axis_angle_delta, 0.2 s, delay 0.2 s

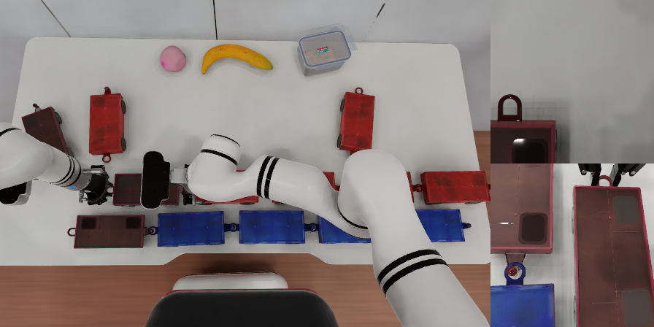R 306 99 53, 8 26 -96, 100 -1 8, 21. L 304 283 40, 0 -8 -100, 100 0 0, 18. Camera 149 -8 858, 25 -3 -97, -2 -100 3

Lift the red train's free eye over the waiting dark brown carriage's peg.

right position: -0.2 0.1 -1.2; rotation: -0.02 0.82 -0.57 0.2; gripper: 0.0
left gripper: 0.0
